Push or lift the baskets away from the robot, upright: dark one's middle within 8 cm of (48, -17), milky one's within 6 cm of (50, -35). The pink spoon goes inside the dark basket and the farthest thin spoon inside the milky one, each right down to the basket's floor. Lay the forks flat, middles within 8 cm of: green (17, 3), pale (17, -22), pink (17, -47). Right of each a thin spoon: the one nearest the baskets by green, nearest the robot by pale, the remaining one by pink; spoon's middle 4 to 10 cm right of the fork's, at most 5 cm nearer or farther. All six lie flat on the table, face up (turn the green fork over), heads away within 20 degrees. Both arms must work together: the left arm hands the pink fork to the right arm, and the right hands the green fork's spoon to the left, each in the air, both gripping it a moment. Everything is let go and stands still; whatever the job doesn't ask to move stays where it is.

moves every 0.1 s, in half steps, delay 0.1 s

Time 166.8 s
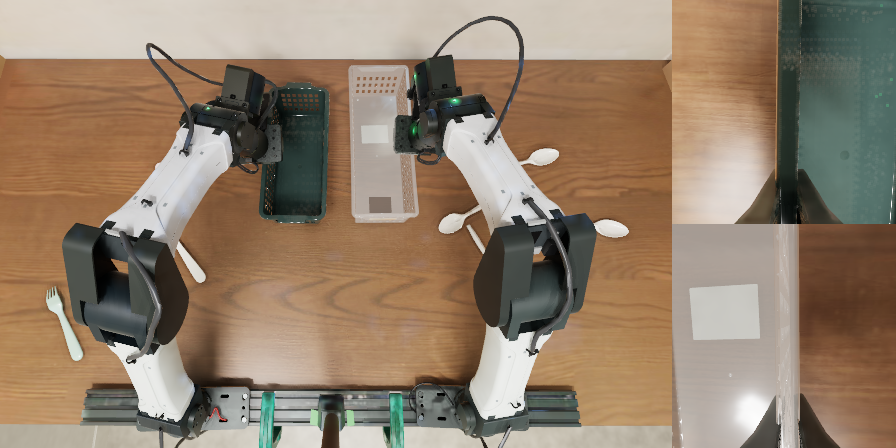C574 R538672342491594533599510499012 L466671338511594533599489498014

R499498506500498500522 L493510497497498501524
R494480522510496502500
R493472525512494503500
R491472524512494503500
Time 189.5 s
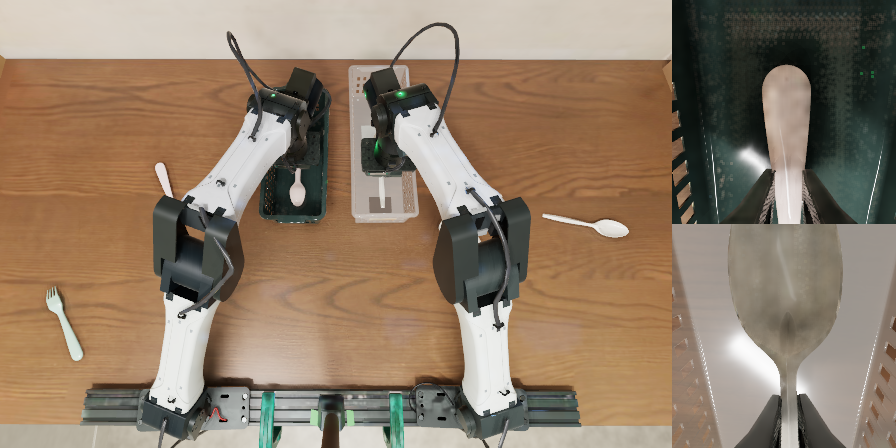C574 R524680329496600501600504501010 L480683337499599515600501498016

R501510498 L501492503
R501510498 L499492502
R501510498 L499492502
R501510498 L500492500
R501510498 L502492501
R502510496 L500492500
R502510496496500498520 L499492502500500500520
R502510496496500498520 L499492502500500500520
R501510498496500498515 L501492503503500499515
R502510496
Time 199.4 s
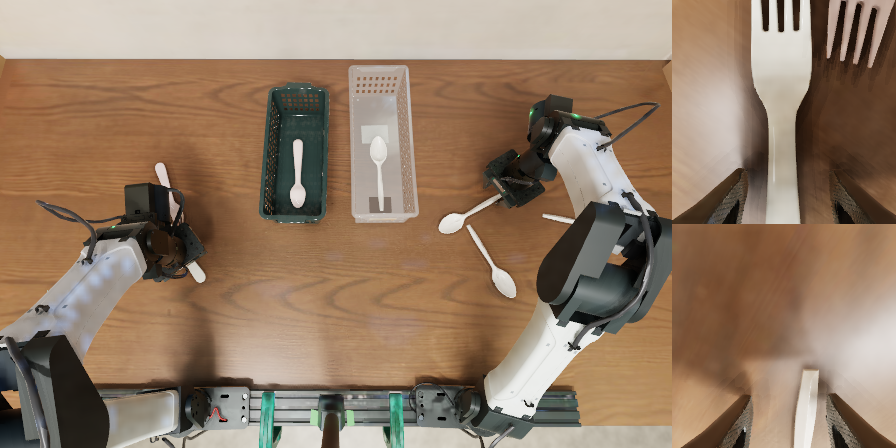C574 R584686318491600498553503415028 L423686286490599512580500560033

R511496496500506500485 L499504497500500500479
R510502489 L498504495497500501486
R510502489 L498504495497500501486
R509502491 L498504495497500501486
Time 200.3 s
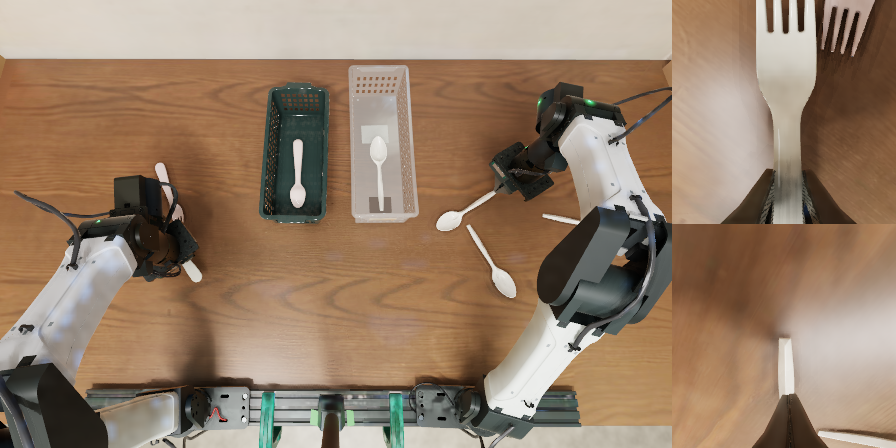C574 R584676318490599496553501415000 L423676286490599511579501561015

R514450504511504496500 L497464512508500502490
R511484494503504499500 L497492501502500501490
R509496491 L497498497
R510502489497504501500 L498504495497500501490
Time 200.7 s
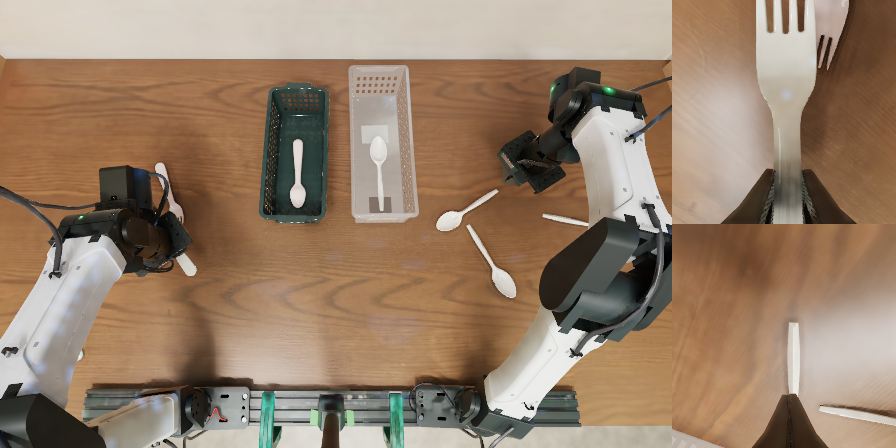C574 R585670320491600500553504415000 L423671287490599514579500561015

R509504486496504500500 L499504493
R509504486 L499504493
R508504488 L497504492
R508504488 L499504493
R508504488 L499504493
R508504488 L497504492
R508504488 L497504492
R508504488 L499504493
R506502492 L499504493
R504500495 L499504493
R502498496 L499504493
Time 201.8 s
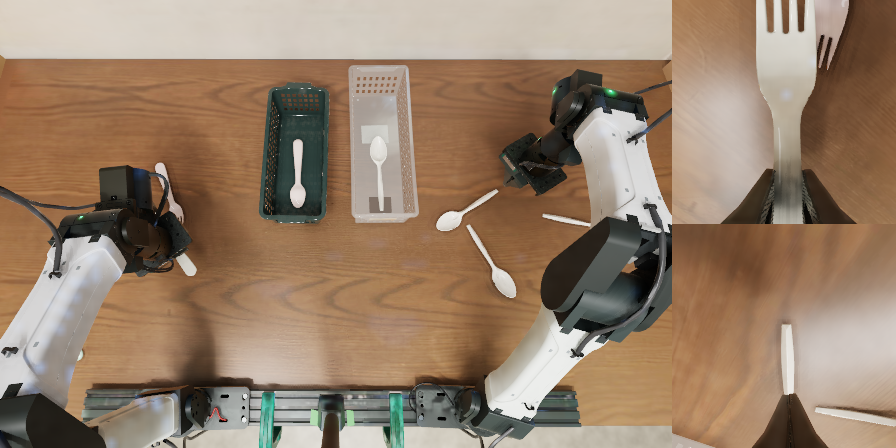C574 R585670319491600499551503414000 L423671287490599514579500561015

R502498496 L497504492
R502498496 L499504493
R502498496 L499504493
R502498496 L499504493
R502498496 L499504493
R502498496 L499504493
R502498496 L498502495
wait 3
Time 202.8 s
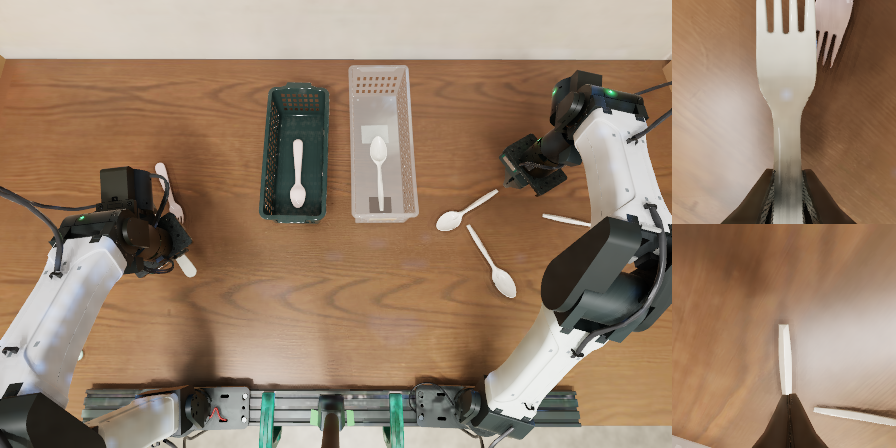C574 R586670318491600498551503414000 L423671287490599513579500561015

hold
R497496492498500499540 L513502491498502499490
R494496484496500500540 L528502482500506500490
R495494487498500499524 L549500470500512500490
R497490497 L569494466503518499490
R498486504 L557488476506516501490
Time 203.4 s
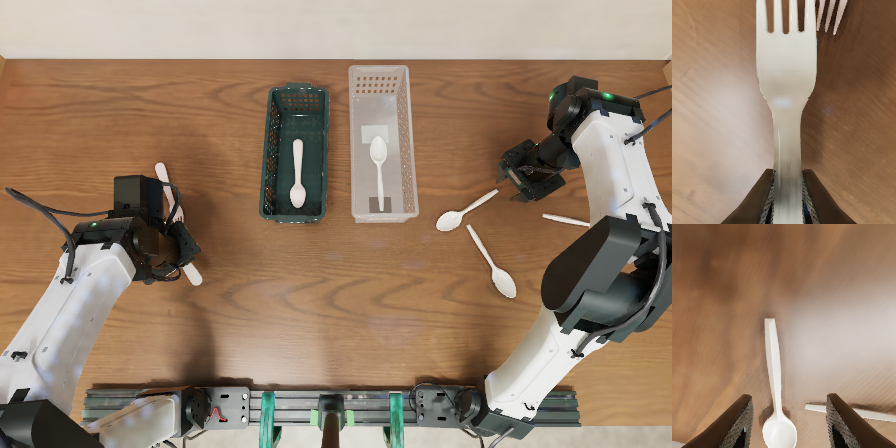C574 R585672315491599494551499414040 L427673282490599510582502557015

R497502512504498500500 L558490474504516500490
R494522517503496499500 L564492470504516502490
R492538518 L575494466504518502490
R490552517500492500500 L579492466504518500490
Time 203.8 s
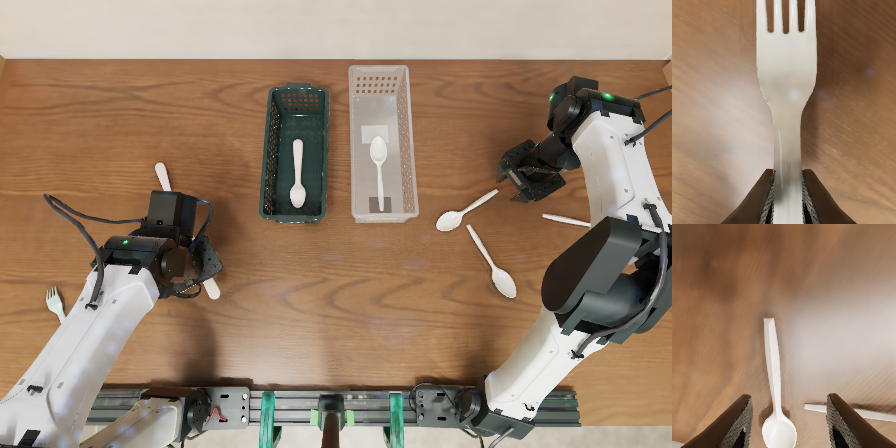C574 R585672316491600495551500414040 L438673277491599511588503547015

R489564510495492502500 L579492468504518500490
R486570507495490502500 L579494468504518500490
R486568507495490502500 L579494468504518500490
R485564504495488502500 L579494466504516500490
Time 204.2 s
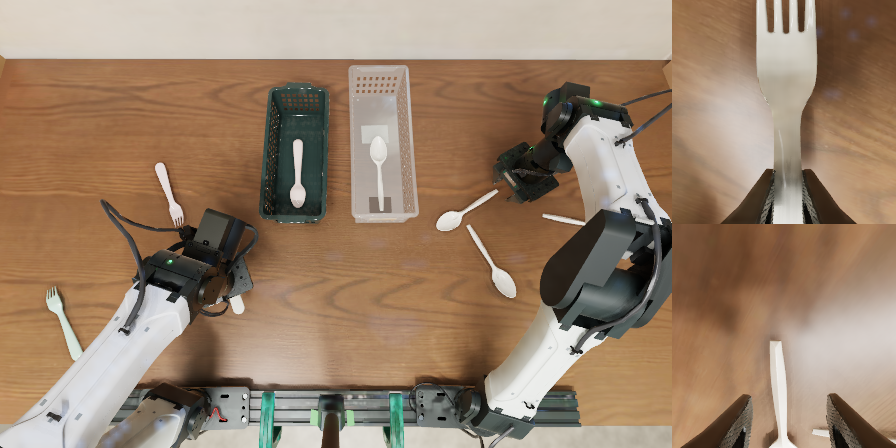C574 R586678317492600496551501414040 L451673271492599513594503534015

R485562504497488501500 L580494469505516498490
R483550503497488501500 L553494480505508498490
R484542501495490502500 L554494483503508499490
R485538504497490501500 L564494481503512499490
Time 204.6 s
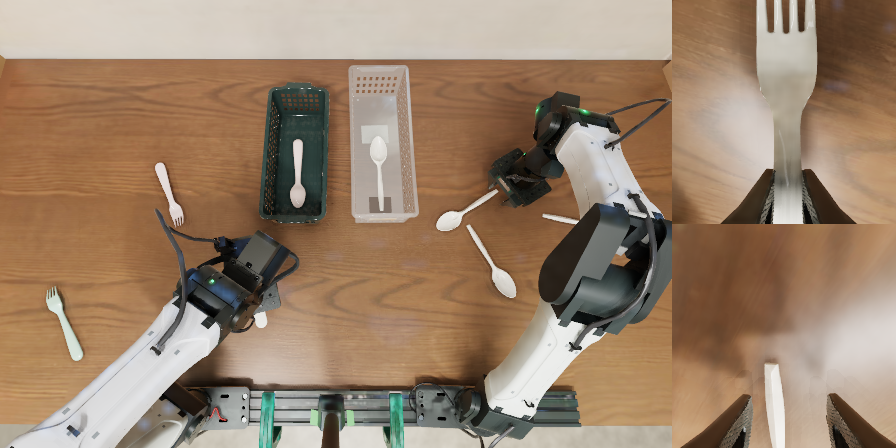C574 R586683317491600495552500414040 L463673266493599514597503524015

R484542506497490501500 L583494479503516499490
R485538504497490501500 L568490492503510497490
R483536503497490501500 L573490499507510494490
R483534503497490501500 L582494498507512494490
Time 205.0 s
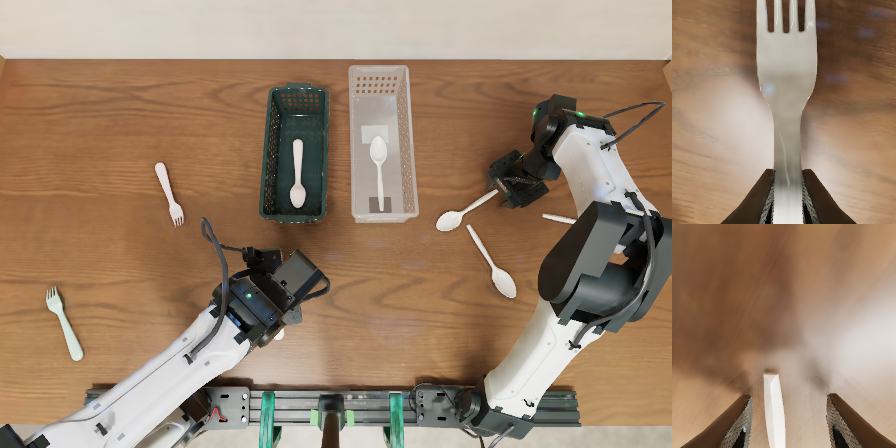C574 R586685317492600496552501414040 L472674261493599513599505515015

R485532504497490503500 L596496492507516494490
R485530504497490501500 L579492501508510493490
R485528504497490501500 L572508498509510491490
R487526505497490501500 L571526495507514490490
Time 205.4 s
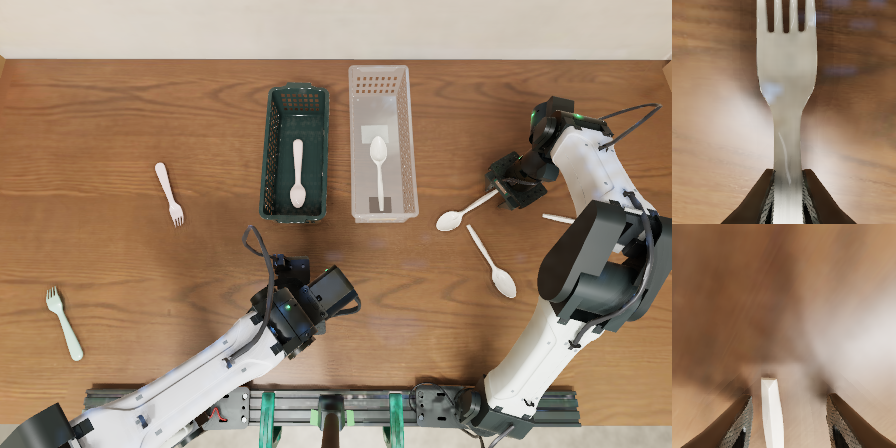C574 R586686317491600495552500415040 L482676258493599514600506506015

R487526505497490501500 L556524493505512494490
R486526507497490501500 L527534490501508498490
R486526507497490501500 L510540492500504500490
R485526504497490501500 L502538490
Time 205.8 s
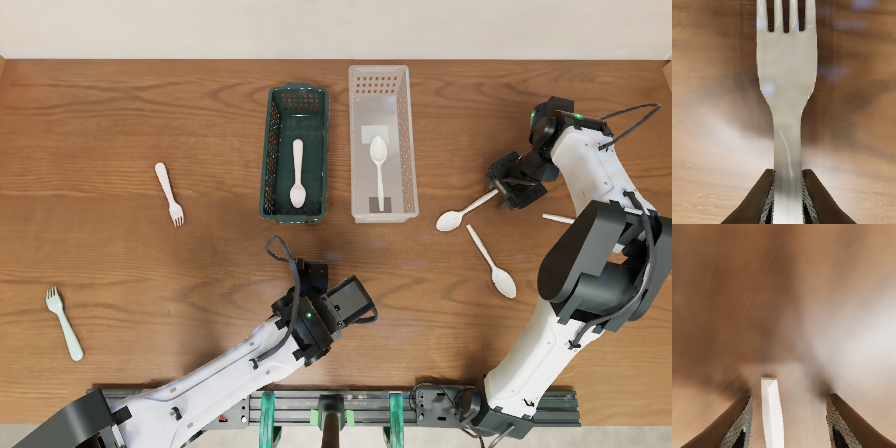C574 R586686317491600495552500415040 L489681257497599517600503501015

R488514512502492501500 L499530488
R488504516504492502500 L503520493
R489496519506492501500 L503518493500502500490
R490496522506492501500 L504514495
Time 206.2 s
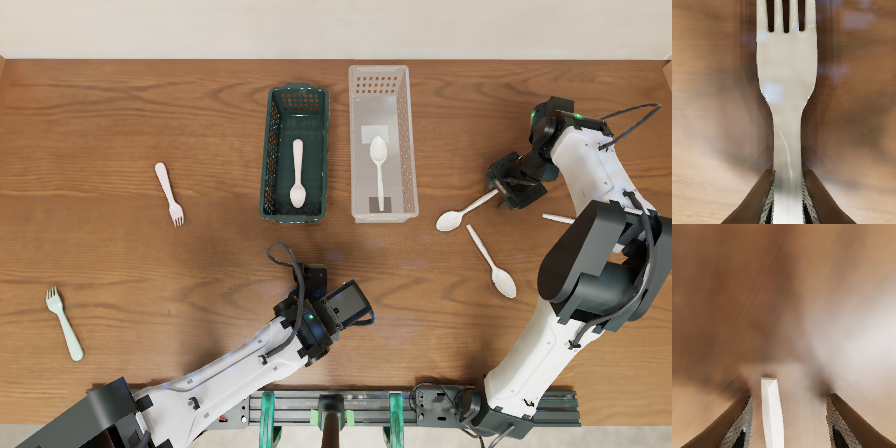C574 R586686317491600495552500415040 L488686256496599516600504501015

R490496522506492501500 L504514495
R490496522506492501500 L503518495
R490496522506492501500 L506512496
R490496522506492501500 L508508497499502497490
R490498517504494502500 L512502499
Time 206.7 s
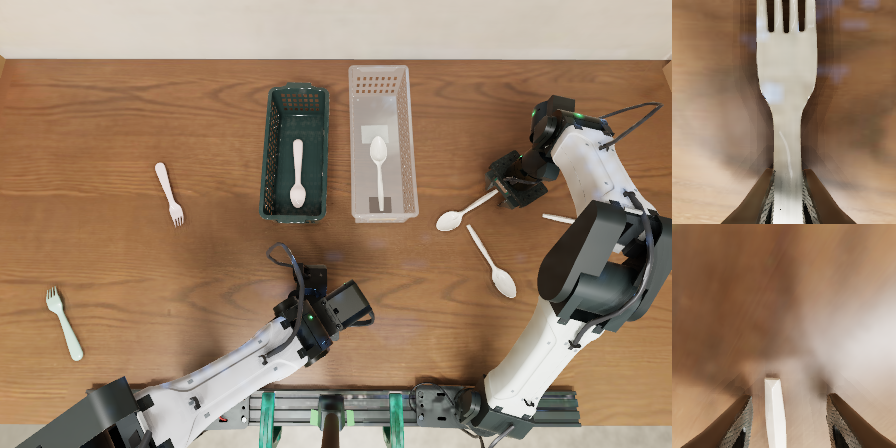C574 R586686318492600496552501415040 L488686256496599516600504501015

R490502511 L515498500500502496490
R493506506 L515496500501502494490
R494510499 L515498500501502494490
R494512499 L515498500501502494490
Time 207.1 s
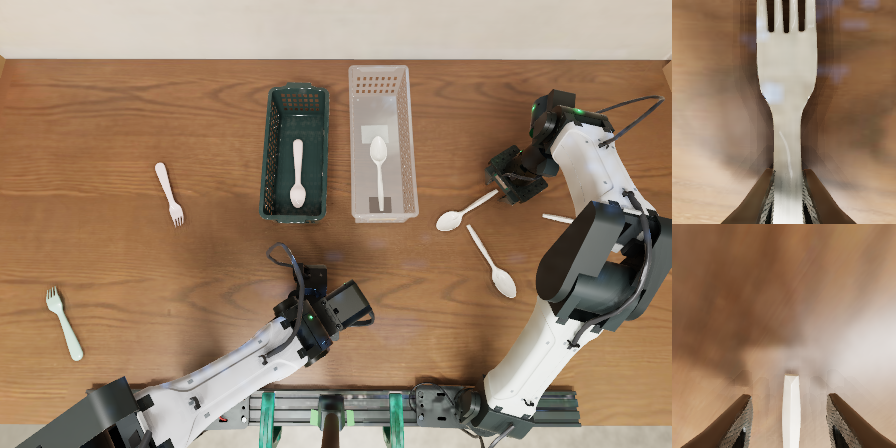C574 R585684320492600498554503416040 L488686256496599516600504501015

R495512497 L515498500
R495512497 L515498500501502494490
R495512497 L515498500
R495512497 L510498498
R495512497 L508498497
R495512497 L506498496
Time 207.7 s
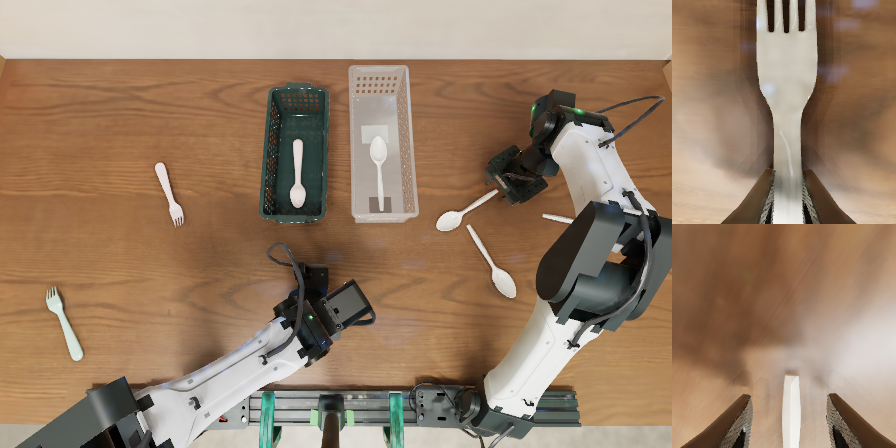C574 R585684320492600498554503416040 L489686257498599517600502501015

R496508498 L505498498
R498504499 L505498498
L505498498
L505498498
